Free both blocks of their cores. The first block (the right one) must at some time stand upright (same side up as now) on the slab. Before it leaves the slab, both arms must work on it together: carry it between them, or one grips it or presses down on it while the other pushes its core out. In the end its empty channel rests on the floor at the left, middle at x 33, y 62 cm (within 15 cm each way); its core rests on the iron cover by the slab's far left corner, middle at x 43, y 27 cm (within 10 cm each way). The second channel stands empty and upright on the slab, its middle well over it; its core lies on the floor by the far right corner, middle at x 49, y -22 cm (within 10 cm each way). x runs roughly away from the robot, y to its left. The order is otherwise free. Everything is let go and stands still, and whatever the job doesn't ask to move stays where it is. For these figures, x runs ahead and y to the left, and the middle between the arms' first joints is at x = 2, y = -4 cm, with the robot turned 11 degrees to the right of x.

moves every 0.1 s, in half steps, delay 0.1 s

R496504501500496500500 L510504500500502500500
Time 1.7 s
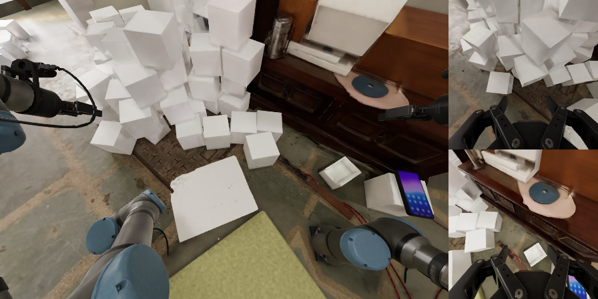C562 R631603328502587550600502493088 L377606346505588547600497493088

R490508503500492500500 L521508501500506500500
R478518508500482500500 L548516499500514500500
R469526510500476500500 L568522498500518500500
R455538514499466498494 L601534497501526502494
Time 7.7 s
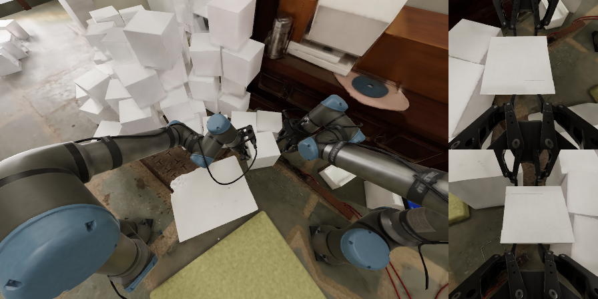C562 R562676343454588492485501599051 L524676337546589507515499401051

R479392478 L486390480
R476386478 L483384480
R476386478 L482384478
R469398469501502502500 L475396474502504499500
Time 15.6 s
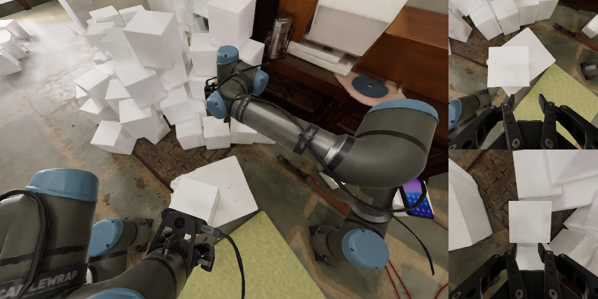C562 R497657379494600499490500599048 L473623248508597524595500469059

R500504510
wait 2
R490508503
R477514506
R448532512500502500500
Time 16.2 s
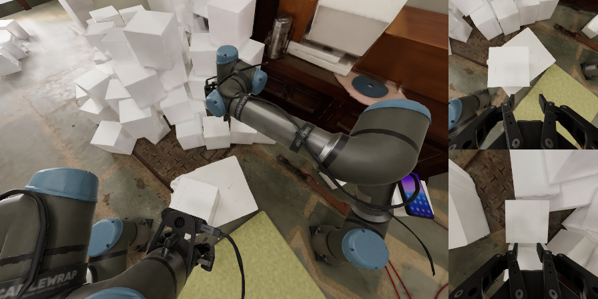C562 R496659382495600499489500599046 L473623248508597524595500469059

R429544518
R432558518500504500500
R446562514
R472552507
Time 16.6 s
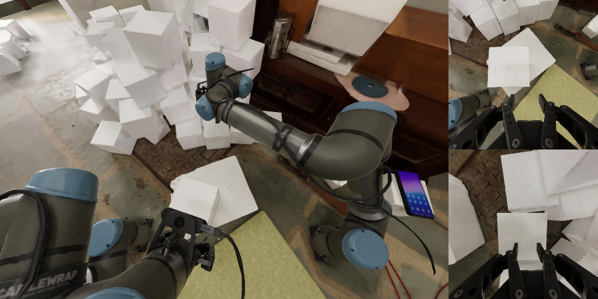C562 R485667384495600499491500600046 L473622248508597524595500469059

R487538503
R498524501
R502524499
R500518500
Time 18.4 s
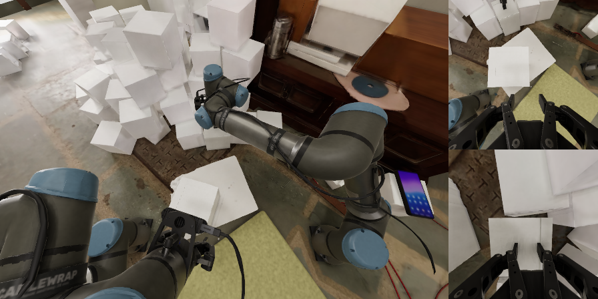C562 R483675382494600500491500600046 L473622248508597524595500469059

R505504449499496498500
R506502448500496500500
R506502448
R508504447500496500500
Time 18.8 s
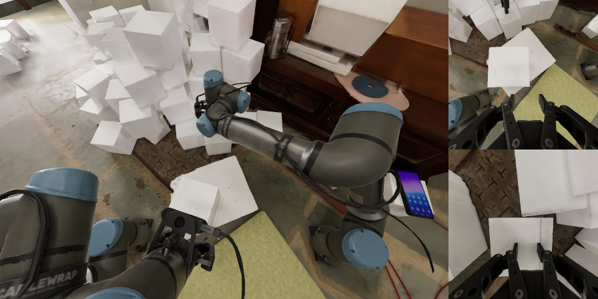C562 R484675373495600499489500599046 L473622248508597524595500469059

R506504448
R507504450499496498500
R507504452
R505504462499496498500
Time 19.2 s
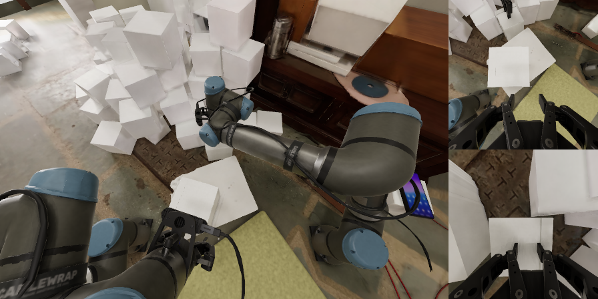C562 R485675365495600499487500599046 L473622248508597524595500469059

R504504473
R501502486
R502502493
R502494496
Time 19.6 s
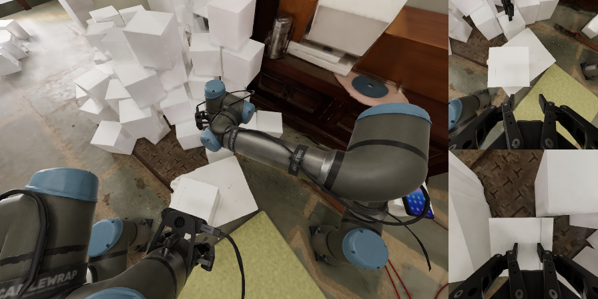C562 R485676361495600499485500599046 L473622248508597524595500469059

R500488497
R509472492
R515458490
R538454474
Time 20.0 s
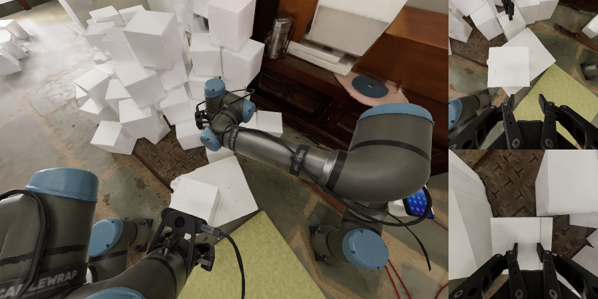C562 R486673360495600499485501599046 L473622248508597524595500469059

R555464462
R570470452
R571470451
R571474451
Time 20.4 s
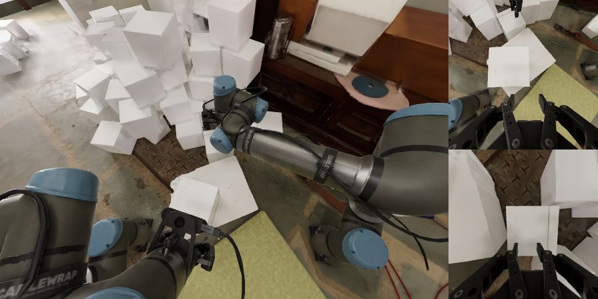C562 R496666353495600499485501599046 L473622248508597524595500469059

R568474454
R550482466
R536486478
R515494490
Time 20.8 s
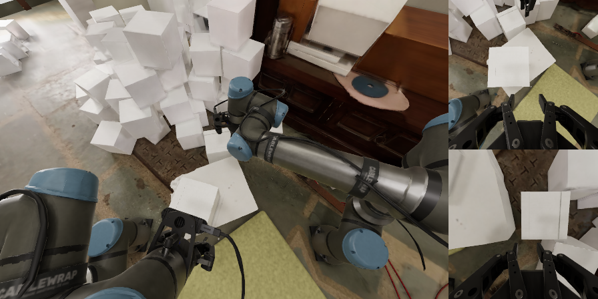C562 R507662345495600499485500599046 L473622248508597524595500469059

R507496496
hold
hold
R503512500 L500512500
R506522501 L500522500
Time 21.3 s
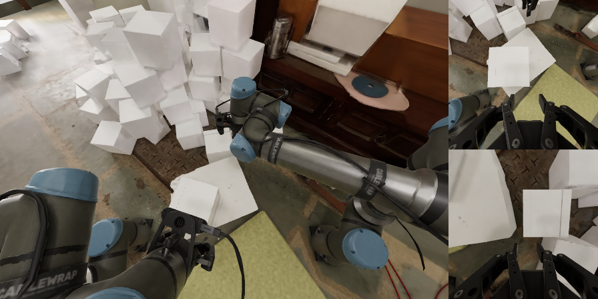C562 R508662345495600499485500599046 L473623248508597524595500469059

R513548503 L500546500
R518566503 L497562500
R517576504 L496574501
R510572502 L497572503500498500500
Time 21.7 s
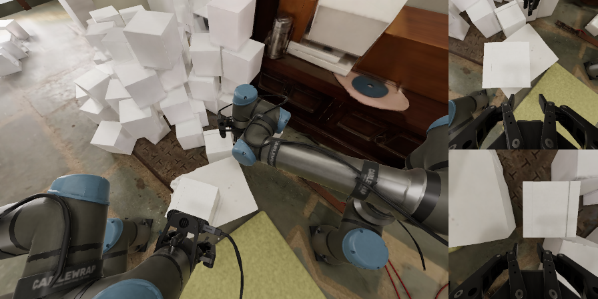C562 R510670345495600499485500599046 L473631248508597524595500469059

R501564502 L500566503
R497558500 L501562502
R485542497 L501554504
R476530494 L502548509
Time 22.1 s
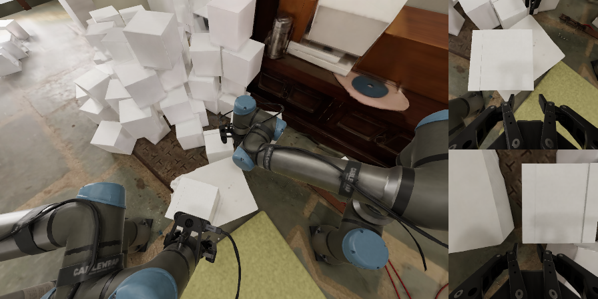C562 R511681345495600499485500599046 L473643248508597524595500470059

R465514493 L505532519
R459504495 L509520526
R455500496 L510508534
R456500495 L509504536
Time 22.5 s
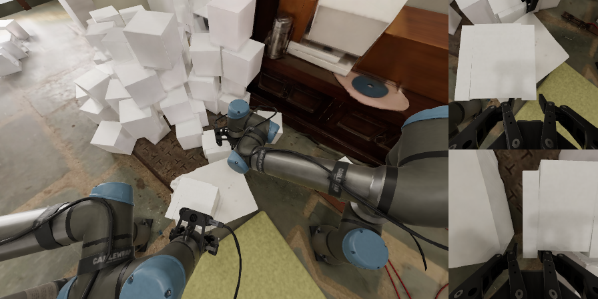C562 R505684344495600499485500599046 L474648252508597525595500470059

R459500495 L511502538
R461500494 L514502538
R469502494500502500460 L514500538
R476502496500502500460 L512498537
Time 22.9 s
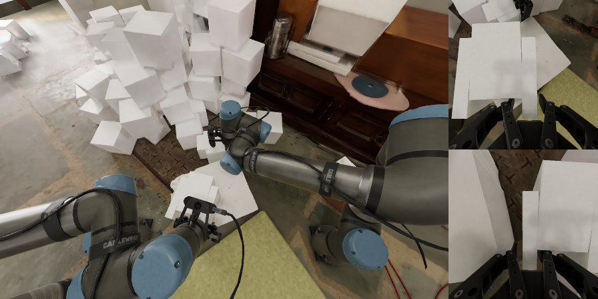C562 R498684343495600499485500599045 L476649259508597525595500470059

R487502500500502500460 L509498526500500500460
R492500499500500500471 L507500518500500500460
R497500500500500500476 L505500509500500500460
R497500500500500500476 L504500507500500500460
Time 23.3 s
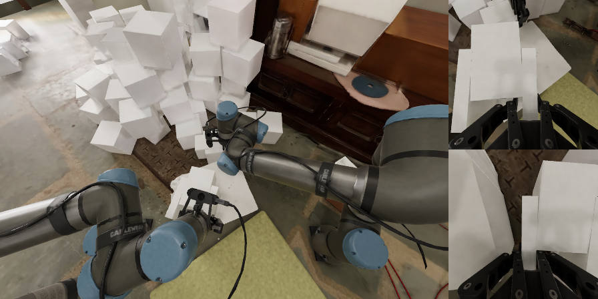C562 R495684343495600499486500599025 L478649263507597525595500470035

R498500501500500500476 L503498503500500500473
L501500502500500500475
L502500499500500500475
L500500500500500500475
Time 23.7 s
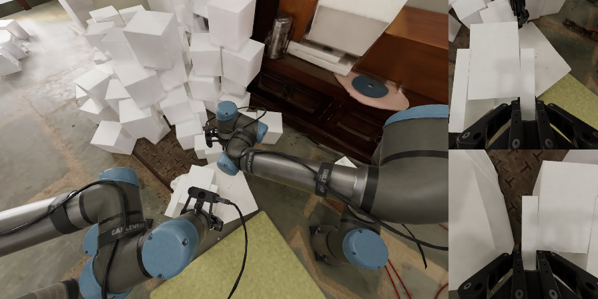C562 R495684343495600499486500599025 L478649264507597525595500470025

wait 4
R500494497 L500494500
R500488497 L501490502
R502464493 L489480515502504499490
R501442492 L479474528502508499490
R500408490 L451472551502516499490
R500392490 L432478565500522500490
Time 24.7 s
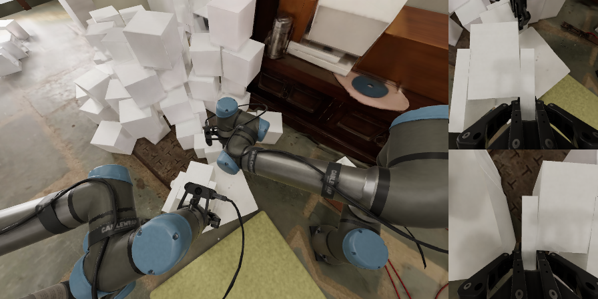C562 R496677342495600499486501599025 L475645267509596525594500467025

R500376490 L407486580502530499490
R501374489 L400492583503532497490
R500372490 L394498588503534497490
R502374490 L394496588503534497490
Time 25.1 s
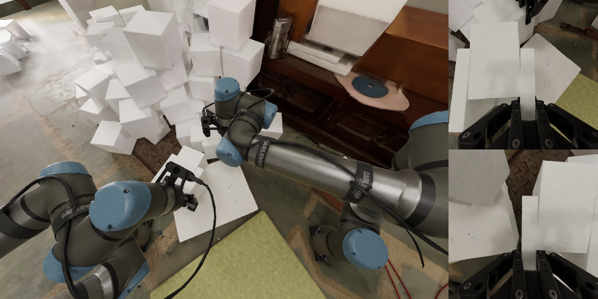C562 R496656340495600499486501599025 L459642282515596524587499450025

R518392487501502502490 L395498587502534499490
R534406485500504503490 L399498582502532499490
R567442481500510503490 L400500570502532499490
R590466480501514504490 L399500560502532499490
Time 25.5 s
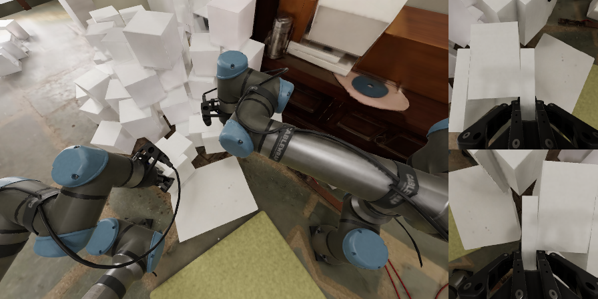C562 R500637338494600499488500599025 L440641297520595522574499433025

R617494475501518504490 L398502549502534499490
R623500476499518506490 L396502544502534499490
R629508476499516506490 L392504535502536499490
R627510478499514506490 L386504532502538499490
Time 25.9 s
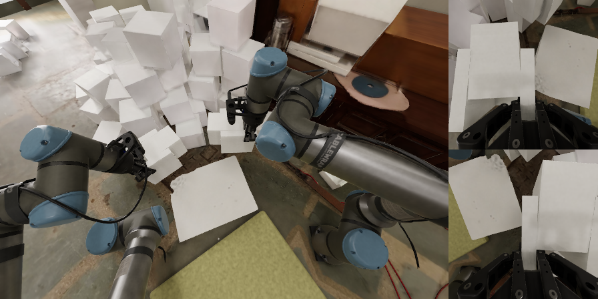C562 R520635333492600499498500600025 L421642306525595517558499419025

R625516482501510504490 L372510531500542500490
R621520486500508503490 L361512533500546500490
R609532490 L375530528498542501490
R599538493 L398544525500536503490
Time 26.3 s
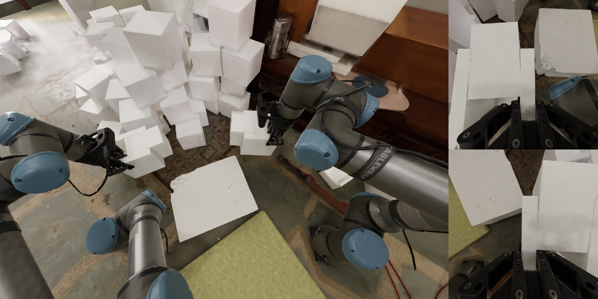C562 R542638330489599500504500600025 L398644312529595510534500406025

R570554497500500497490 L440572516500522503490
R547564497 L468590508500512503490
R520580499 L494604502498504504490
R507590499500500497490 L501606502
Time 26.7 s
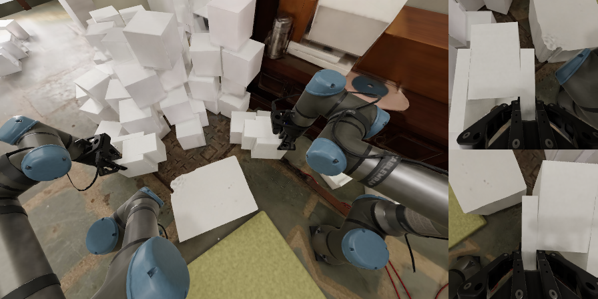C562 R554648329491600500505500600025 L387657315528596506521500402025

R497594500501500494490 L508598501496500508490
R497594500 L511590501496498511490
R497588500499500493490 L521568503495500522490
R494582499501500492490 L527550504495500528490
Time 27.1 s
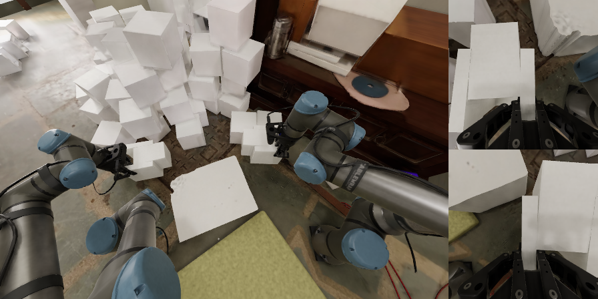C562 R554665330493600500505500600025 L389674315522597504521500402025

R484564500499500483490 L535522507494500534490
R476550499498500476490 L536508506493500535490
R467524501497500466490 L539494506491500536490
R462510501499500462490 L538488508491500536490
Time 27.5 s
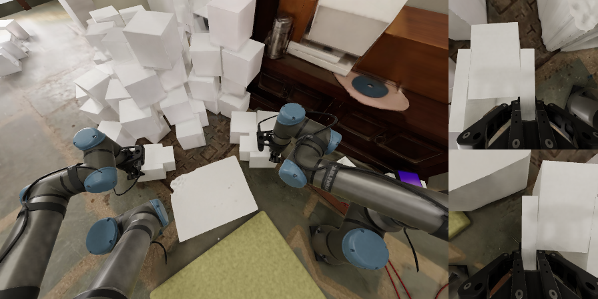C562 R551676329505600499505501600025 L395678316502600500520500402025

R459492503499500462490 L533486509494500531490
R457488502498500463490 L528488508496500527490
R460484502499500467490 L508492504497500515490
R463486502500500469490 L493496498498498510490
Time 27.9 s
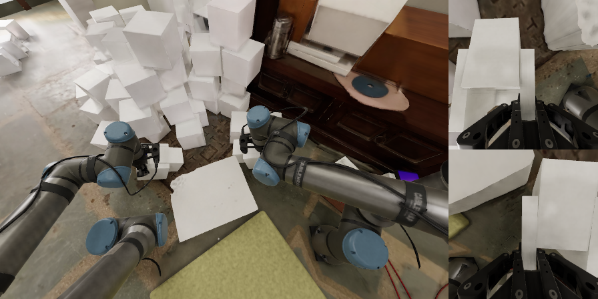C562 R544675330529596498505501600025 L400676318483598496520500402025

R476488502501500476490 L468498493
R486490502499500480490 L454500489
R513494500498500488490 L439502486
R528498500499500493490 L436502486
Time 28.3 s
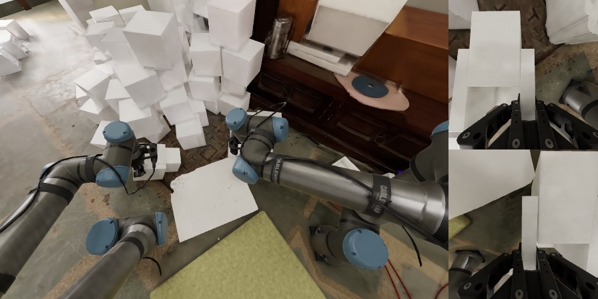C562 R540673330543590498505500600025 L395675317480598496521500402025

R550500498499500493490 L433500485
R560498497501498492490 L433500485
R567496496500498490490 L439502486
R567496496501500492490 L446502488
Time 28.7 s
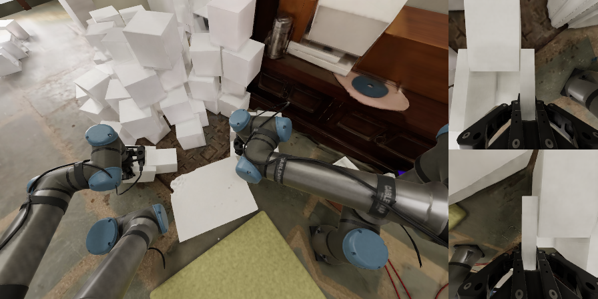C562 R548673330548588497505500600025 L382675314480598496521500402025

R560496497501500492490 L462502492
R556496498499500493490 L474502493
R540498498 L490502498
R528498500499500496490 L496502498
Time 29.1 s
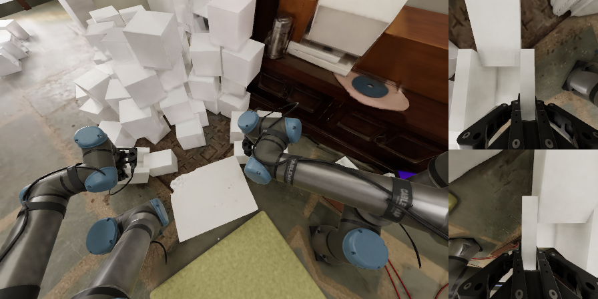C562 R559672329552585497505500600025 L376675313480598496521500402025

R513500500
R507500499
hold
hold
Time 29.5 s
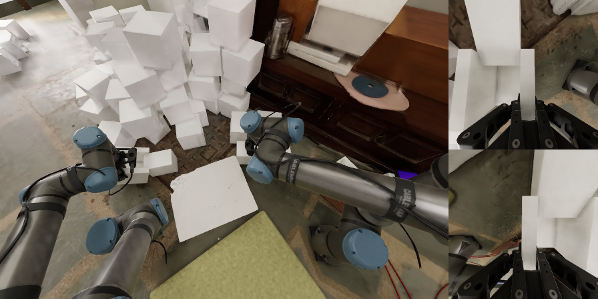C562 R561672329553585497504500600025 L376675313480598496521500402025

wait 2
R500490500 L487498497500500497490
R500480500 L478498495502498493490
R503454500 L449494488504496483490
R503438500 L432494484506494476490
R503418500501500504490 L404492476507492468490
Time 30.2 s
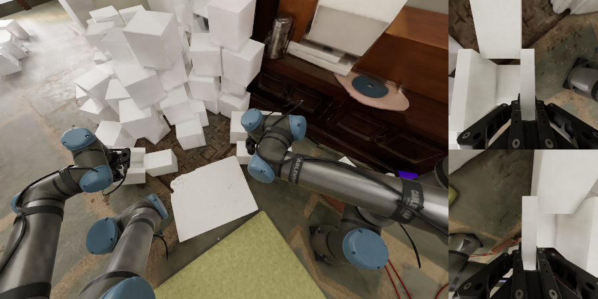C562 R562668329553585497504500600025 L370675311487599497523500403025

R503412500501500507490 L393490475510490465490
R504412499501500520490 L387496464509488467490
R506418498501500530490 L392504457510486471490
R509428495502500543490 L398514447506486476490
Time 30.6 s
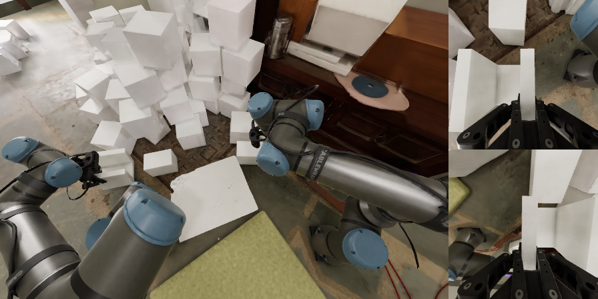C562 R562652329547588498504500600025 L351674306507600502529500404025

R508434494502500550490 L400518440507486481490
R493448485501500548490 L408524439506488485490
R478458477502500543490 L415524441506488485490
R447474461501500530490 L432526455504490489490
